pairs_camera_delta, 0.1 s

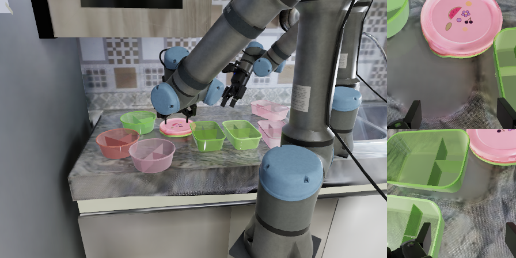R 151 -104 1188, -45 89 -10, -40 -10 91, 74. L -65 -30 991, -6 56 83, 99 -7 12, 75. Camera 492, 0 -91 -41

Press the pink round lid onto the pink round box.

R: position x=-46 y=+5 z=+10 rotation rx=+3.0 ry=-10.3 rz=-2.3 grip=+1 | L: position x=-7 y=+5 z=+27 rotation rx=-0.7 ry=+4.1 rz=+2.3 grip=+1
